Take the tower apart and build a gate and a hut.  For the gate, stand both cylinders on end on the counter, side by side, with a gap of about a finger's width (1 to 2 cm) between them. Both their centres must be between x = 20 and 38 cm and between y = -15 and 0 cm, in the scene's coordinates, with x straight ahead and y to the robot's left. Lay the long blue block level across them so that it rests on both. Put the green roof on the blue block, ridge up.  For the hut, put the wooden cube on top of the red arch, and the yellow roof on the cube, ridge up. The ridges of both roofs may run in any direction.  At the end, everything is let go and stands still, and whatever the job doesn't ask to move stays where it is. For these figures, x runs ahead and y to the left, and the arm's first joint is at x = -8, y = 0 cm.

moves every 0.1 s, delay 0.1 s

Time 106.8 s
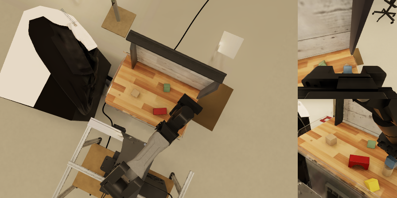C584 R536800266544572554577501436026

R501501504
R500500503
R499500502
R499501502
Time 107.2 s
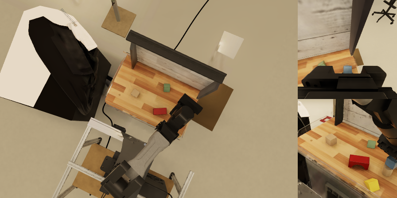C584 R537801267545571555577500436026

R498501501
R499501501
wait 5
R500499500500500500527
R500498500501500500527
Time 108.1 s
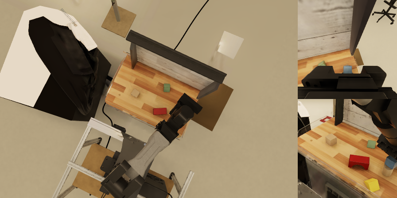C584 R536801267544571555577500437026

R500488500500500500526
R499478500501500500506
R496460502501495499500
R494442505503491498500
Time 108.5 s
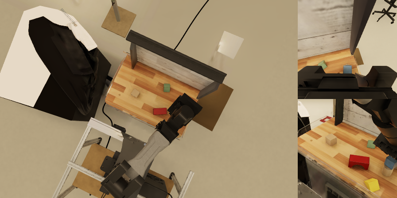C584 R536801267544572554577500437052

R482448516506481496500
R468465525507472495500
R456496527506466497500
R453516528505462498500
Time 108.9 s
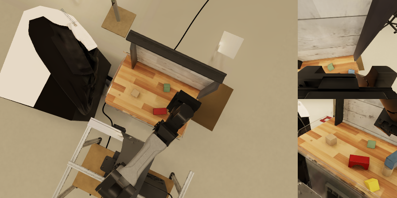C584 R533787273538566565586500449052

R459525526507464498500
R467523529509465497500
R478518528509472496500
R485513524509478496500
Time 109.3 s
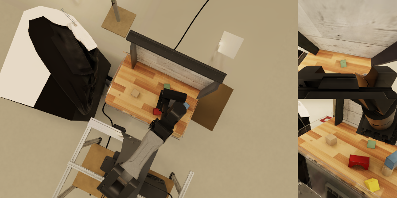C584 R520797279514564576598503480052

R492504517508485496500
R496499512507489497500
R498496508505493498500
R498497505503495498500
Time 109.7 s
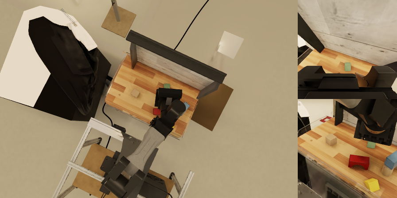C584 R518800284505559580600501493052

R498498503502496499500
R498499501501497499500
R498499501
hold
